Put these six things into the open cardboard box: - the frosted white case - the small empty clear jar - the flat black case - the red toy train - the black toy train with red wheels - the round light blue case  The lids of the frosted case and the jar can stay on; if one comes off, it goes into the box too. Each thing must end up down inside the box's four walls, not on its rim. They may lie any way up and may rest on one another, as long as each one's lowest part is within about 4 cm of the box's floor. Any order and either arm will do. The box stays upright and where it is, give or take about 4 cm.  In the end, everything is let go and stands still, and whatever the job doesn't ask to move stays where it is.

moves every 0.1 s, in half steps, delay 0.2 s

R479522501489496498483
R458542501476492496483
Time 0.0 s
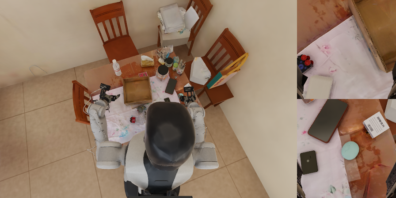C571 R580770358492558581599499511120e593764236 L431766358521560577596501473121e431757237

R444550506472490497472
R445546507475490498481
R444548506473488496472
R446548504473490496481
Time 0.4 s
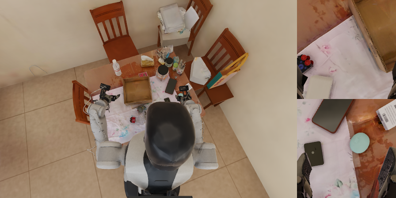C571 R572778358489570570599499516093e592764242 L431766358521560577596501473121e431757237

R445546507475490495489
R444548506474490493500e497490562
R448544505477490494500e501488559
R461536506480490494500
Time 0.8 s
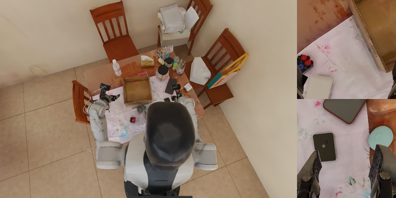C571 R561789358487583555597500523070e589764253 L431766358521560577596501473121e431757237

R469530504483494497500
R479516504492496498500
R482514502493496497500e507492522
R484516501491496497500e510490527
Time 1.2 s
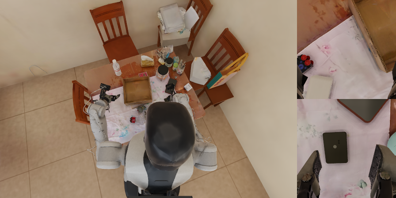C571 R554796359487590543596500528070e588762262 L431766358521560577596501473121e431757237

R487516502492496495500
R489512502493498497500
R487510499493498497500
R488510500494498499500e511490521
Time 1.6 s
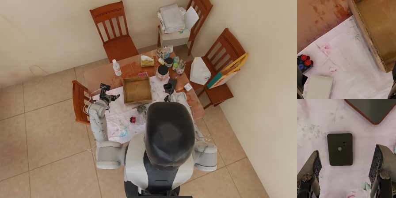C571 R551798359488592538595500531070e588761266 L431766358521560577596501473121e431757237

R488510500494498499500e517488522
R497510502495498496500
R494508502
R496504501
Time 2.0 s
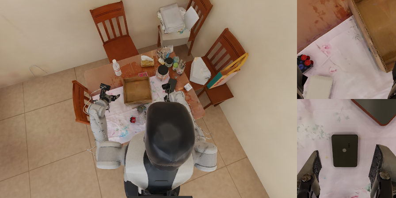C571 R549800359489593534595500532070e589759269 L431766358521560577596501473121e431757237

Re509496506
Re509496506
hold
hold
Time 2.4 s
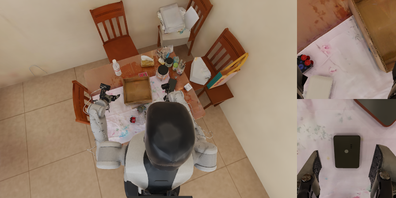C571 R548801359489594533595500532070e589758270 L431766358521560577596501473121e431757237

hold
R506518487
R508532476
R506536470
R503524479e524498489
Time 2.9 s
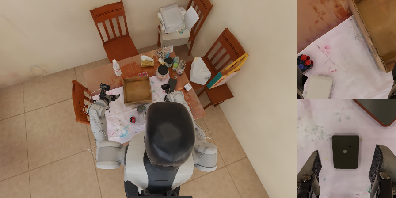C571 R549803358489594533595500532070e591759269 L431766358521560577596501473121e431757237

R502520489e526494500
R505520497
R502520496
R501518494
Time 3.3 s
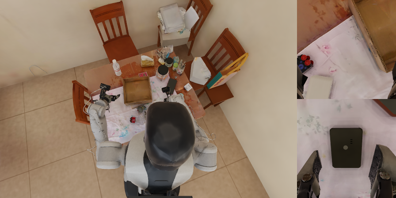C571 R549808355489594533595500532070e594759266 L431766358521560577596501473121e431757237

R500518493e515494505
R499516496e518492505
R503514498
R502512499
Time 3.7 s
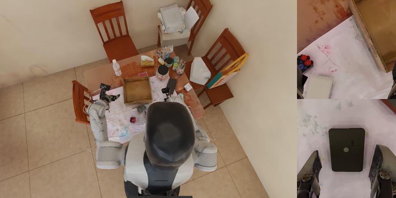C571 R549811354489594533595501532070e596759266 L431766358521560577596501473121e431757237

R501508497
R499506496
R499504498500500500460e513492508
R499502498500500500460e513492508
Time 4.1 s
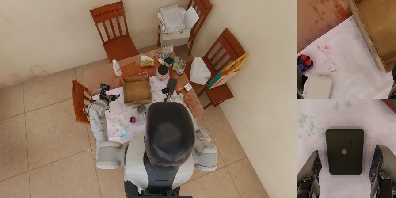C571 R550813354489594533595500532070e597758266 L431766358521560577596501473121e431757237

R503500501499500498460
R500500500499500498460
R500500500500500500460
R499500498500500500460
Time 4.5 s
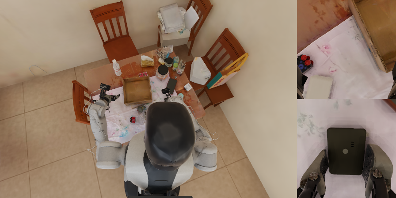C571 R550813354489594533595500532050e599757267 L431766358521560577596501473121e431757237

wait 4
R494464499
R493426500
R468400514
R445396519503504501490e518448579
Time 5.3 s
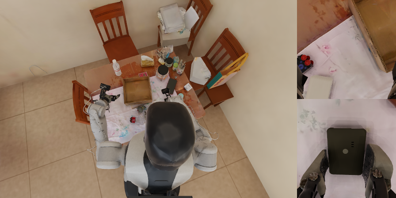C571 R549807352490594531595500532050e599755271 L431766358521560577596501473121e431757237

R428420518e519436591
R444446524505500497490
R440468518503504498490
R431476514e467464555
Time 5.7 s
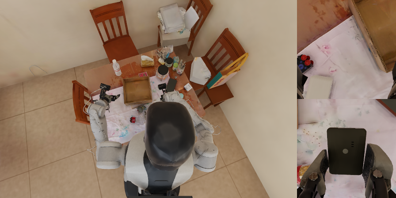C571 R539793355490594532596501529050e600748281 L431766358521560577596501473121e431757237

R429482515502502499490
R431484519502504499490
R429490515500504500490
R428492514500504500490e442472536
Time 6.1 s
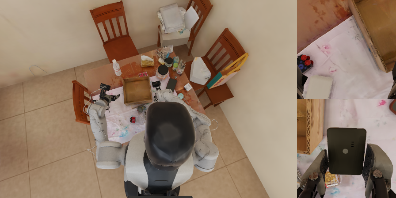C571 R525789358491594533597500526050e593742291 L431766358521560577596501473121e431757237

R428494514500504500490e441470534
R430492517501504497490
R429494515
R428494514502504499490
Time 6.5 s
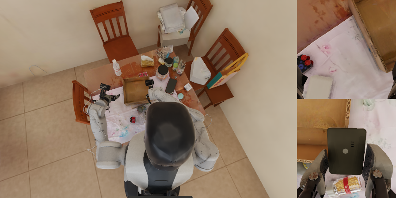C571 R511788360492594533598500522049e580738297 L431766358521560577596501473121e431757237

R433512515502506499490
R437530513
R457552507498504501490
R469562501
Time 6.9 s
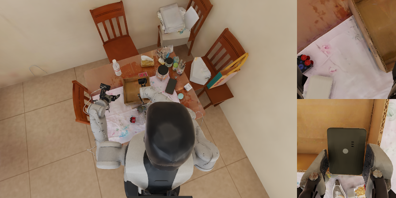C571 R497789363494594534598499519049e566736298 L431766358521560577596501473121e431757237

R486546497
R492536495
R496536501
R498540497
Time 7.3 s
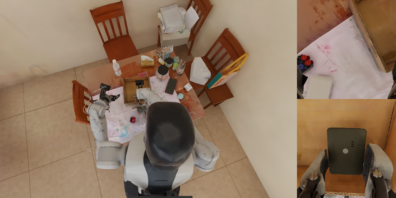C571 R492798364494594534598500518049e558737295 L431766358521560577596501473121e431757237

R496532498
R496518498
R499514498
R500514500
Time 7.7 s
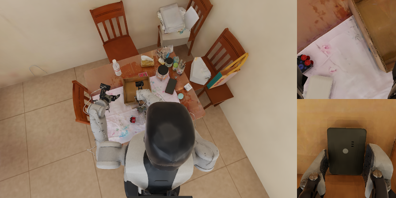C571 R491805364494594534598500518049e555738294 L431766358521560577596501473121e431757237

R499518498
R497516499
R499514498
R499514498
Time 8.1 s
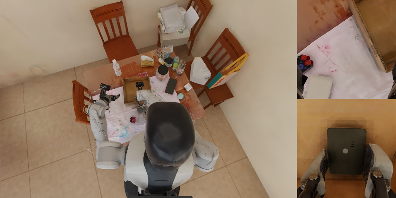C571 R491808364494594534598500518049e554738293 L431766358521560577596501473121e431757237

R499510498
R498506497500500500514
R497502499500500500513
R497502499500500500512
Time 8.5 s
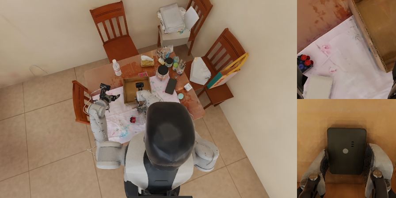C571 R491810364494594534598500518050e554738292 L431766358521560577596501473121e431757237

hold
hold
hold
R500462500
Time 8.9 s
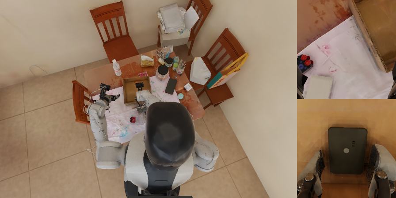C571 R491810364494594534598500518062e554738293 L431766358521560577596501473121e431757237

R500426500
R513394508
R530386509
R551418512
R563454512504502499500
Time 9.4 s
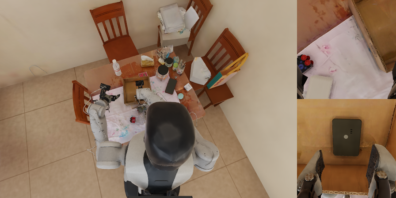C571 R493795363494594532599500517062e559736296 L431766358521560577596501473121e431757237

R574484507
R573492505
R573500502500502500508
R573504502498504501508
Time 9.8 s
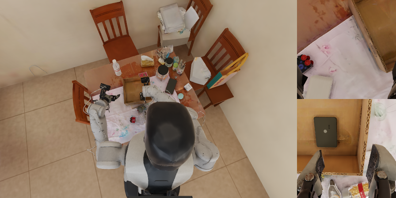C571 R505786365495594534599500516062e572736299 L431766358521560577596501473121e431757237

R573508502498504501509
R573510502500502500506
R574512500
R572514501500502500500e563496487
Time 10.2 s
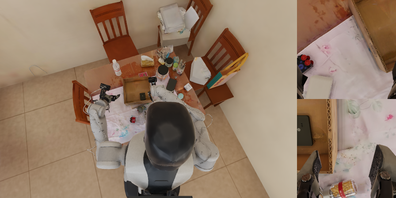C571 R522788366495594534599500514073e586737297 L431766358521560577596501473121e431757237

R573516502e561494487
R575514506502504499500
R573516502
R572518501
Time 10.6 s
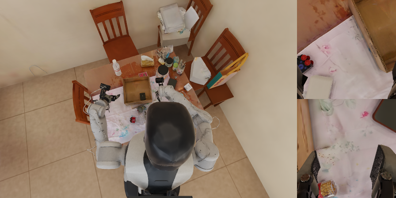C571 R536790366496594534599500513074e597738293 L431766358521560577596501473121e431757237

R572518501497504499500
R572516501e547490481
R573516502e549488480
R576516503502502499500
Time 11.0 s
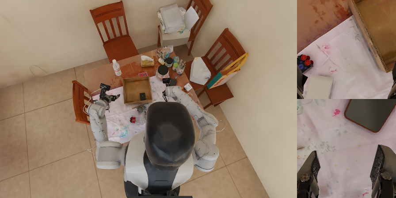C571 R548794366496594534599500511074e605739289 L431766358521560577596501473121e431757237

R573518502
R572518501500504500500
R569516500
R559514499
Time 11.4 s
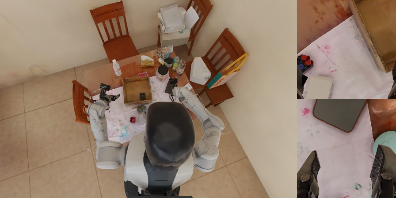C571 R565797367496594534599500510074e614737284 L431766358521560577596501473121e431757237

R548512500e526486488
R539510501e522486493
R534508501499502498500
R527506501
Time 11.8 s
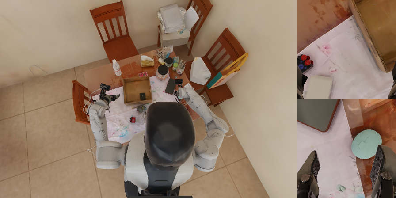C571 R573799367496594534600501509074e619736281 L431766358521560577596501473121e431757237

R522504500
R519504500
R517504501
R517504501
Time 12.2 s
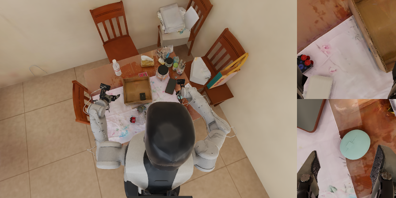C571 R578800368497594534600500509074e621735280 L431766358521560577596501473121e431757237

R517504501
R512504500
R506502498
R504500499
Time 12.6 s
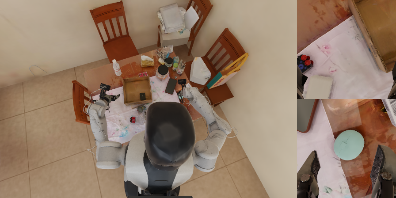C571 R581801368497594534600500509074e622734279 L431766358521560577596501473121e431757237

R504500499
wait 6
R501520497500502500500
R501534494
R501540490
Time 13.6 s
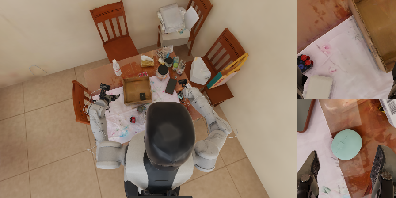C571 R582802368497594534600500508074e622735279 L431766358521560577596501473121e431757237

R499534491
R498520494
R498516497
R497516499
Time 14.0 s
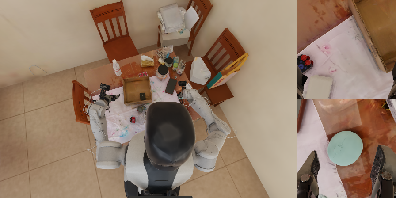C571 R582808367497594534600500507074e621737278 L431766358521560577596501473121e431757237

R498518497
R498518497
R499516498
R499516498
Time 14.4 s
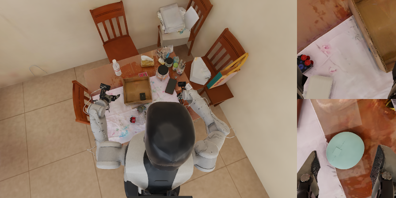C571 R582811367497594534600500507074e620738277 L431766358521560577596501473121e431757237

R499512498
R496508498500500500460
R497506499500500500460
R499504498500500500460
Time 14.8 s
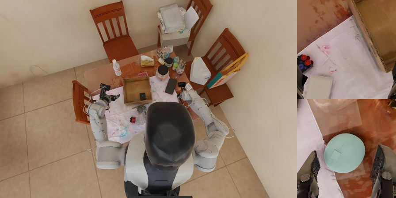C571 R582813367497594534600500507068e620738277 L431766358521560577596501473121e431757237

R499502498500500500460
R499502498500500500460
R499502498499500498460
R475478498
